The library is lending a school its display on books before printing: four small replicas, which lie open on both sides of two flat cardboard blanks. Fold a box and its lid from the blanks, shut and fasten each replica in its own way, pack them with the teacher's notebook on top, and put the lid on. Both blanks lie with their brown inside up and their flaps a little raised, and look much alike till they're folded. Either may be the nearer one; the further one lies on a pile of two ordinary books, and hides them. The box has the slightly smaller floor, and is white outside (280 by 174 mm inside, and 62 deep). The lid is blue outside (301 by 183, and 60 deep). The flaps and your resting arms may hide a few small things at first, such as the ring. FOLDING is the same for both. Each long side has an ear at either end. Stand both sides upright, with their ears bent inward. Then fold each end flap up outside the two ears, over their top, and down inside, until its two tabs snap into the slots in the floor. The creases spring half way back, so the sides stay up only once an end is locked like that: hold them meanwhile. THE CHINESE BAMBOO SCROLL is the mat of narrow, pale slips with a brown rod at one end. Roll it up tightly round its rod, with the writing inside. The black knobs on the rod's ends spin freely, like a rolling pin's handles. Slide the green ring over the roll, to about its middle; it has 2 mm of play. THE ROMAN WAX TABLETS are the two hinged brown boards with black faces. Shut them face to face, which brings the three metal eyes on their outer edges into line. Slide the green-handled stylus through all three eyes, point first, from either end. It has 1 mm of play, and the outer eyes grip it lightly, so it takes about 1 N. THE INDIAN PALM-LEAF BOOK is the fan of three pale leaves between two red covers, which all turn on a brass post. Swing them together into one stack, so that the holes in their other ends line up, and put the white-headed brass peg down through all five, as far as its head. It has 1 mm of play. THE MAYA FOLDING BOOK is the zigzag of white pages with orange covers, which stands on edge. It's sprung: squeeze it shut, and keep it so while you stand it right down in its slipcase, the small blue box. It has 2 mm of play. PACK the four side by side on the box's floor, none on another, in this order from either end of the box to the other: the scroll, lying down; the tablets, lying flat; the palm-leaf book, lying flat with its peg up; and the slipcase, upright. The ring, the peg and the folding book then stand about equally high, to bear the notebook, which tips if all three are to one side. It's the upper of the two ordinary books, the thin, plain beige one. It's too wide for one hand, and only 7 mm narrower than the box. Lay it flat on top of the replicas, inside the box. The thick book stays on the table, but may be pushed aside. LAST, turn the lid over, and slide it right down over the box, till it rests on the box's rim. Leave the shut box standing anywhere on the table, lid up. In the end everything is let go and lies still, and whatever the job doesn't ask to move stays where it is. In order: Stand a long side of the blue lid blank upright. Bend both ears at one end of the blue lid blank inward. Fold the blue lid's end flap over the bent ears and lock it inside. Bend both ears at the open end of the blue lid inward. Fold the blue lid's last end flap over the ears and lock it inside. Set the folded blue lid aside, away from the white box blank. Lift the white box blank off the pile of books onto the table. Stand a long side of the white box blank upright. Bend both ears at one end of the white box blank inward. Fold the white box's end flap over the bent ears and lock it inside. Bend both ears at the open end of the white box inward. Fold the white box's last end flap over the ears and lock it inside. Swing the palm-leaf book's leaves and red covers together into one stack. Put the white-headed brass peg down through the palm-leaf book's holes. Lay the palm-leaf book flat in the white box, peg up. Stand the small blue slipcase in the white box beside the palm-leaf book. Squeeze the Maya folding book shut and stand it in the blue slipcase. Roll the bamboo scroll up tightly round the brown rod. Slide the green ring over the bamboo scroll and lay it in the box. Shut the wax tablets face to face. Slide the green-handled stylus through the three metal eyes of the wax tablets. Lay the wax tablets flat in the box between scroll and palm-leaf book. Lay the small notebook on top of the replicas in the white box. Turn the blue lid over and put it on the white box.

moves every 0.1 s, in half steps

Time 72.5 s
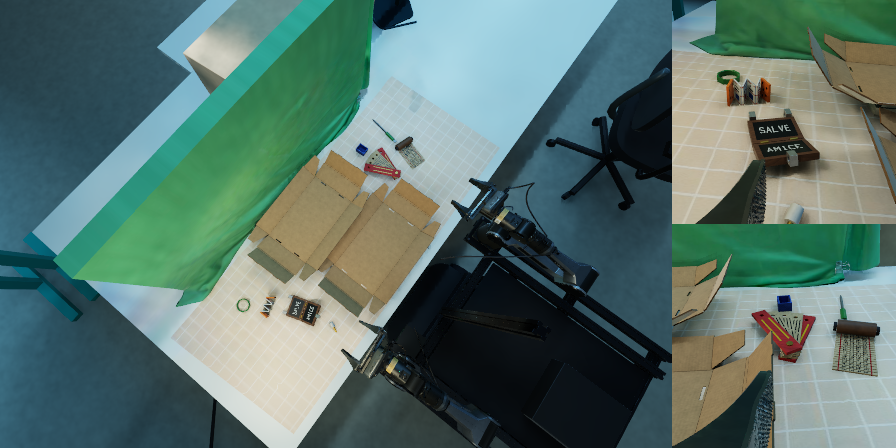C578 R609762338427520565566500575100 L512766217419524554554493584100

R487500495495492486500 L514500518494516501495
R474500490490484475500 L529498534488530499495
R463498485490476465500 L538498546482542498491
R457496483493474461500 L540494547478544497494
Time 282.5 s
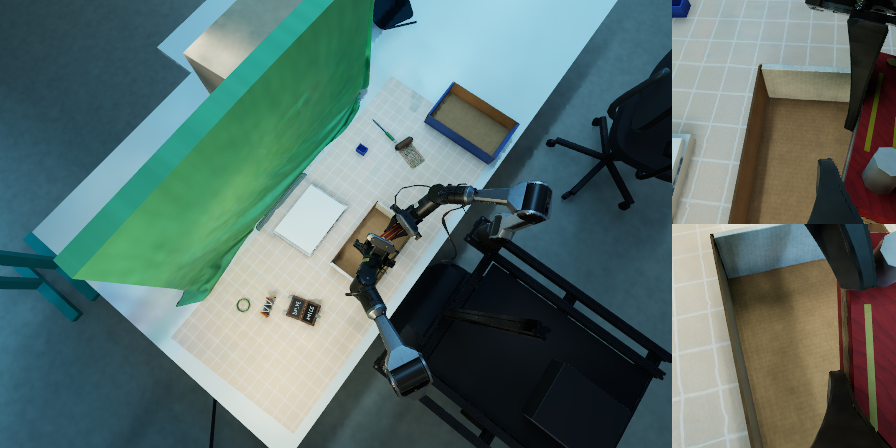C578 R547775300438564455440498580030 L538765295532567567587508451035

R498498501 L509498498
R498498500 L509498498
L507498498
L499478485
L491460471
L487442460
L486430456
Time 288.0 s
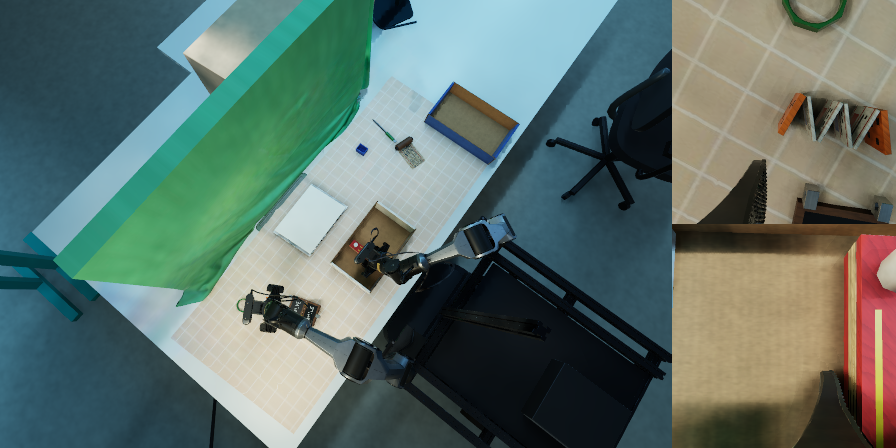C578 R528802287464587534559494580039 L443784239473596503514501599099

R502424500
R498400508496504507500
R496390518492504515500
R496386524492504517500
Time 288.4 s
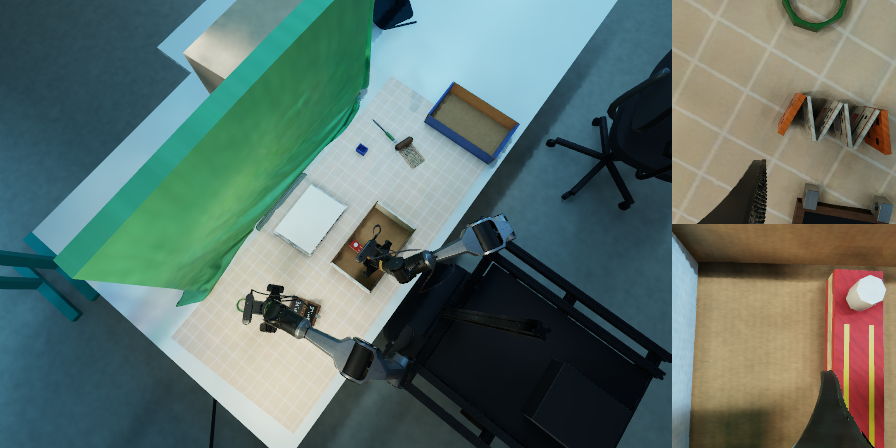C578 R528790287462587533559495581039 L443784239473596503514501599099

R498412524493506513500
R503436546495506503500
R507450565497506497500
R507448584497504495500
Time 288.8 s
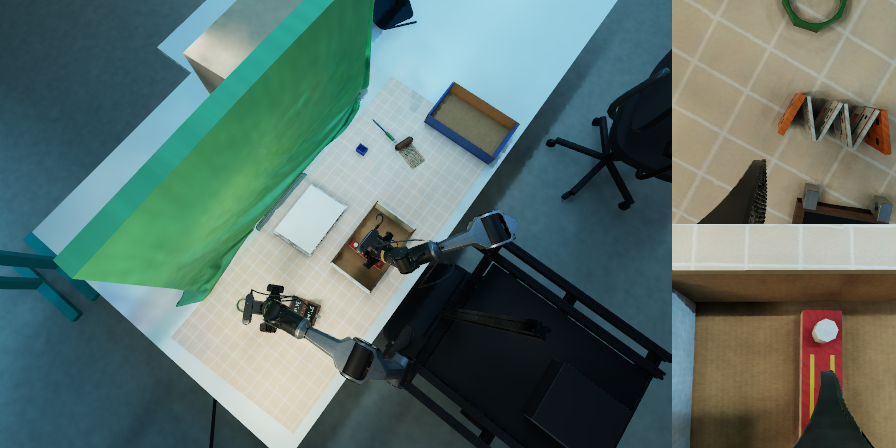C578 R528783295462587532560498580039 L443784239473596503514501599099

R505454565
R505464565497504495500
R504472571498504493500
R505472583496504491500
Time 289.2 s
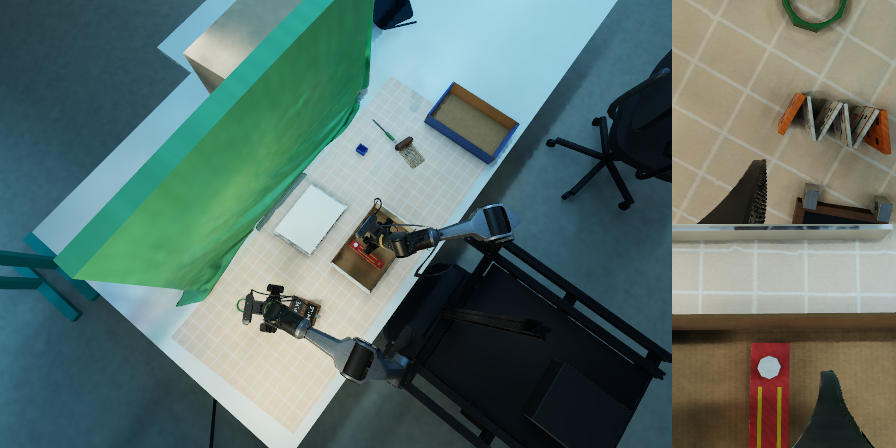C578 R528781306466589532561495579039 L443784239473596503514501599099

R502472568498504493500
R503474566497504495500
R502476570495502495500
R503480583494502492500
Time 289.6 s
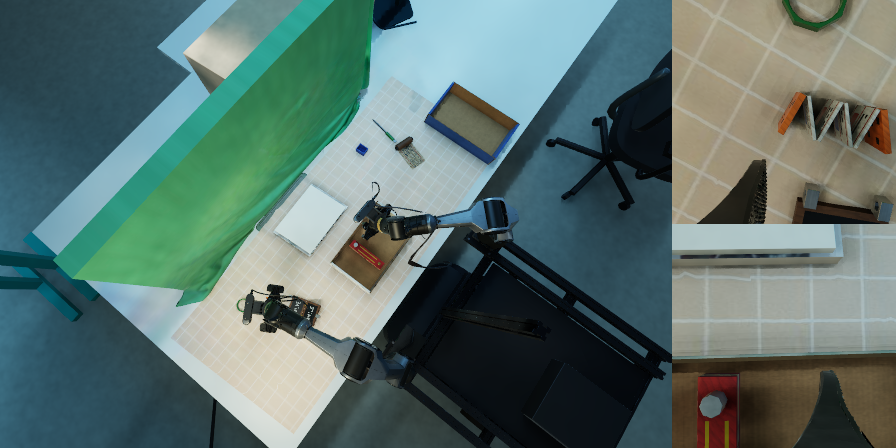C578 R529780318471590532562492578039 L443784239473596503514501599099

R501482566495502495500
R503484564495502495506
R502484568495502495506
R501484581493502496500
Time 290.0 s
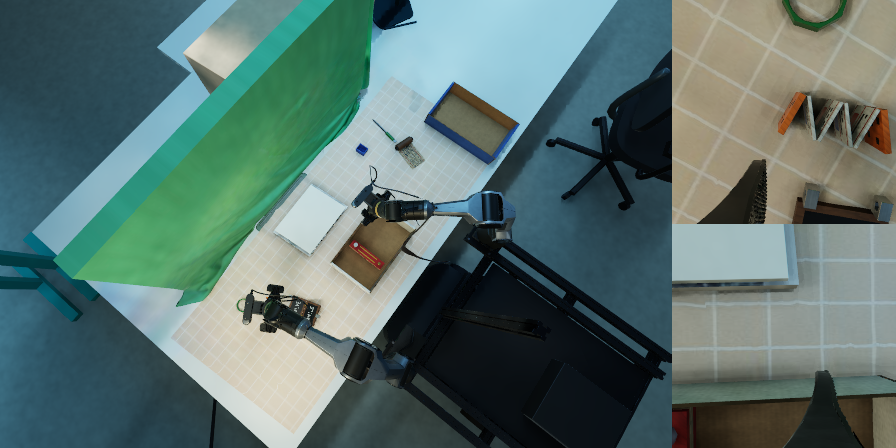C578 R529780330475592530562491578044 L443784239473596503514501599099

R501484566495502497500
R503484566494500499500
R502484570494498499500
R501482581492498498500
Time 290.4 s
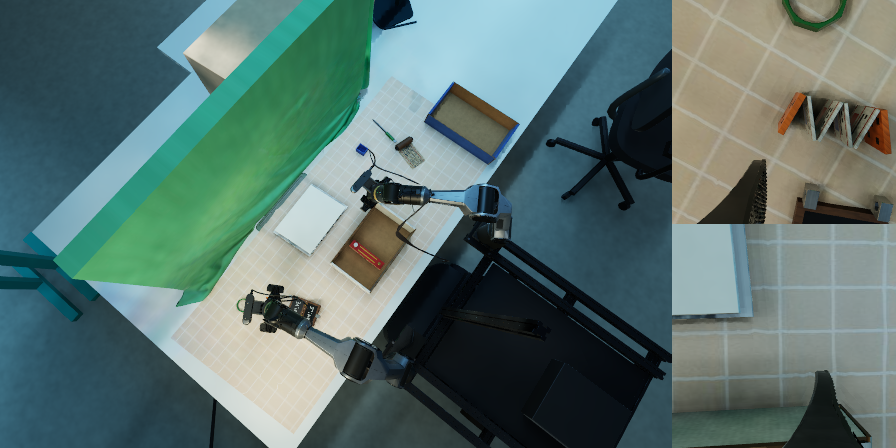C578 R529780342478593528562491578044 L443784239473596503514501599099

R501482564494500501500
R501482564494498501506
R500482568493496502506
R499482580493496502500
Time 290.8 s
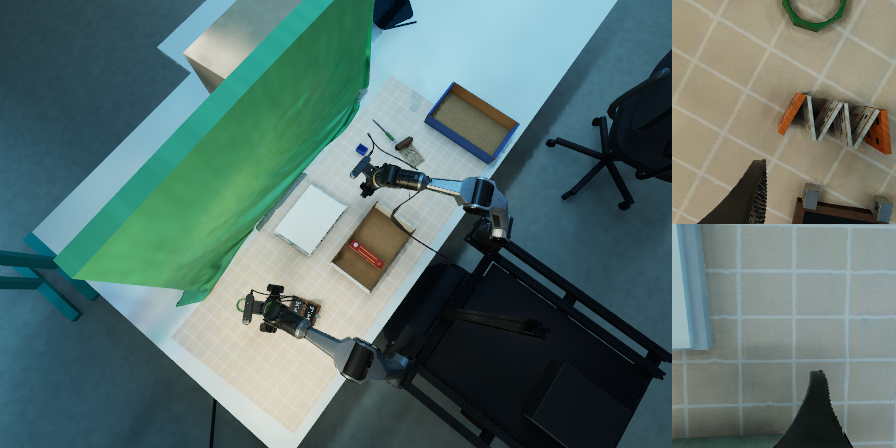C578 R529780352479594525561492579049 L443784239473596503514501599099

R501482564495498503500
R501482564497496505500
R498482567496494507500
R497482580496492507500
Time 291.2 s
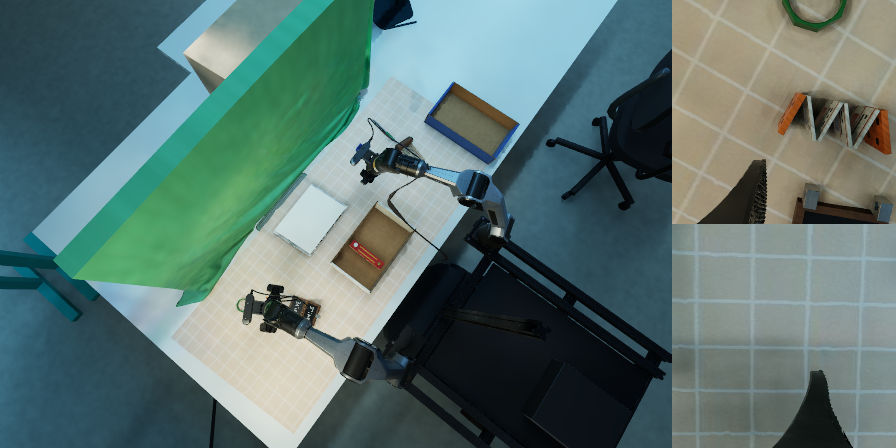C578 R530781366477595523559494581049 L443784239473596503514501599099

R499480564496494507500
R502488562497492505500
R499494566496490507500
R497498573498488508500
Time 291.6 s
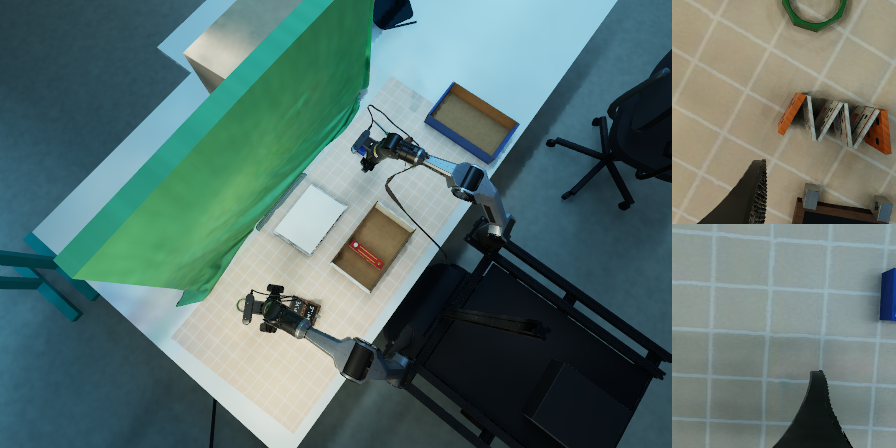C578 R530783377475595521556496583049 L443784239473596503514501599099

R500494560498492508500
R499498547499496506500
R497500536
R496500532
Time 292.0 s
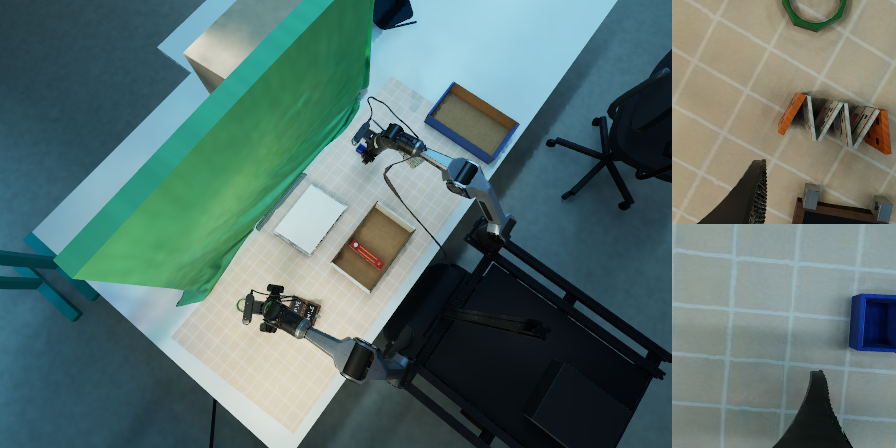C578 R530787386474595520554497584049 L443784239473596503514501599099

R497498528499502506500
R498494524499502506500
R497490520499502506500
R496486518
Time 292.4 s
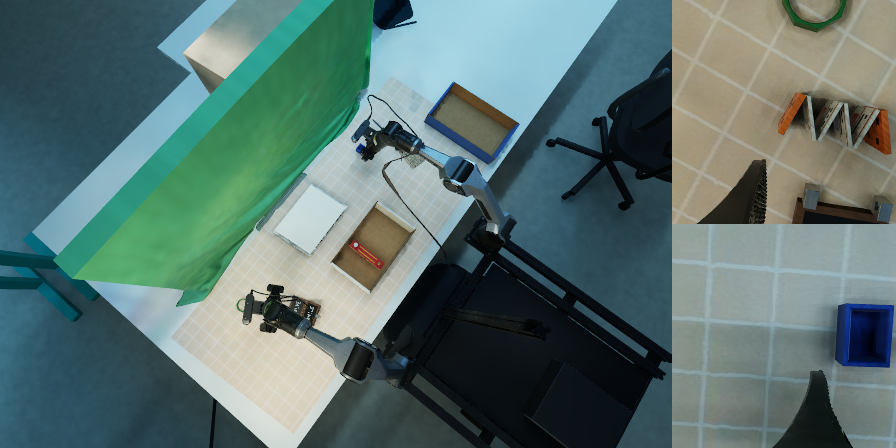C578 R530790390474595520555498584049 L443784239473596503514501599099

R496486516
R496486516
R496486516501502506500
R497482512
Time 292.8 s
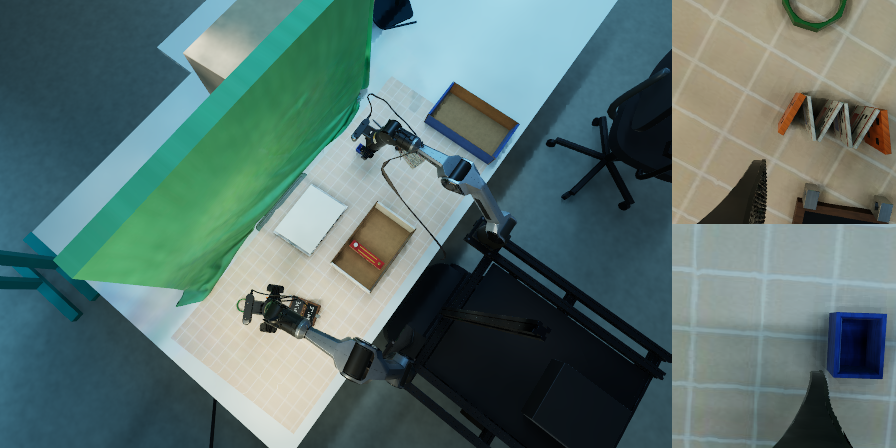C578 R530792392474595520555498584049 L443784239473596503514501599099

R496478507
R495476505
R495474505
R495474505501502506500
R495474505
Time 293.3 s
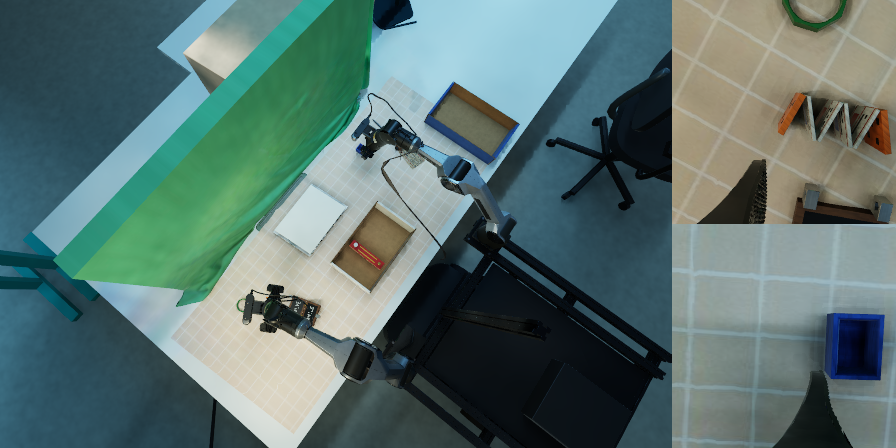C578 R530792392474595520555498583049 L443784239473596503514501599099

R495478503
R500484500
R500490498
R500492498
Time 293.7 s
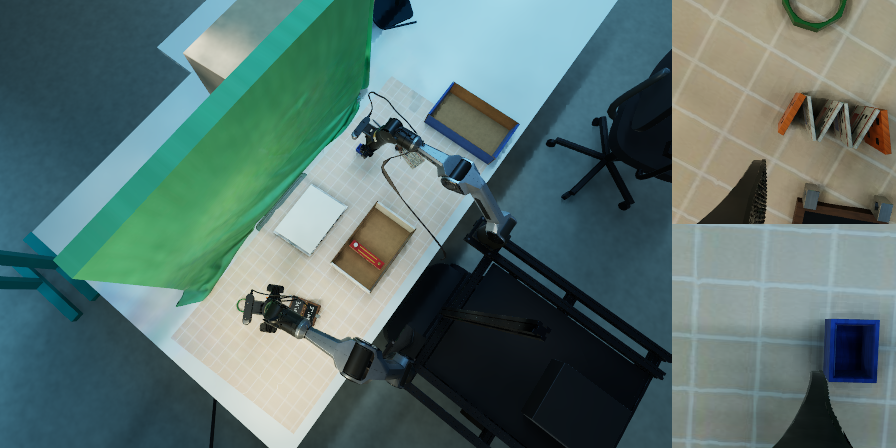C578 R530790392473594520556499583049 L443784239473596503514501599099

R500492500
R500492500
R500494500
hold
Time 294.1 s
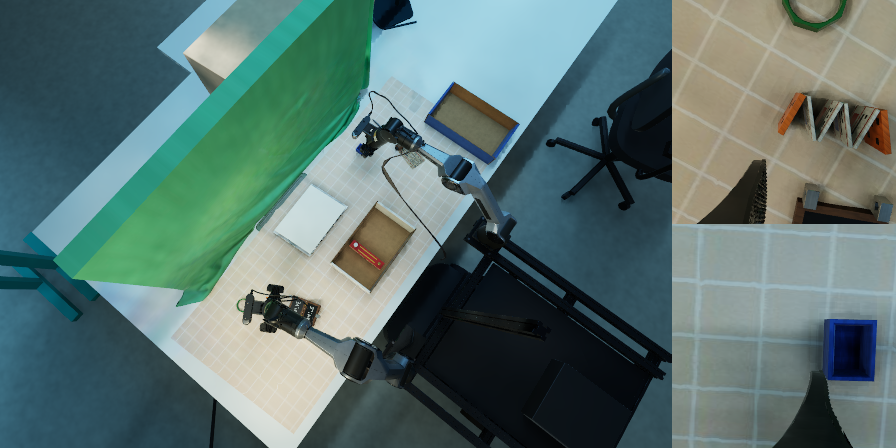C578 R530789392472594520556499583049 L443784239473596503514501599099

hold
hold
hold
R493522504500502500500 L488522499500512500500
R488542507501504502500 L475544500500524500500
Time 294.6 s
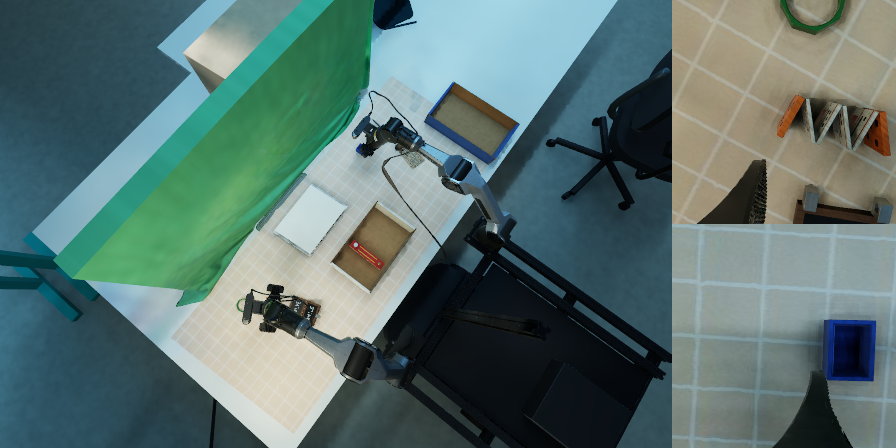C578 R529789393472594520556499583049 L442784240472596504518501598099

R483558512503506505500 L469564501500532500500
R478572515503506505500 L469580499500534498500
R483566510 L478566499500524498500
R486554505 L485550501501512496500
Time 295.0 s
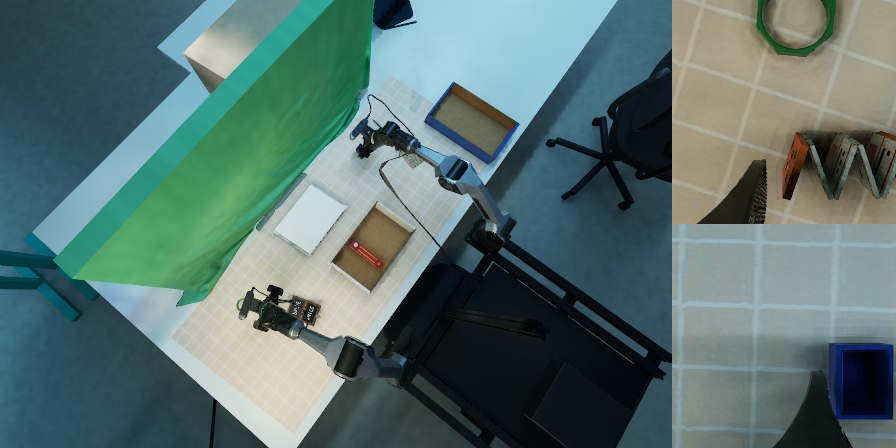C578 R527797395470593522558500581049 L438794240473596508534502594099

R491534502 L494530501
R494520501 L496518499
R492510500502500500460 L496510499502498499486
R492510500504500501460 L494508499502498499487
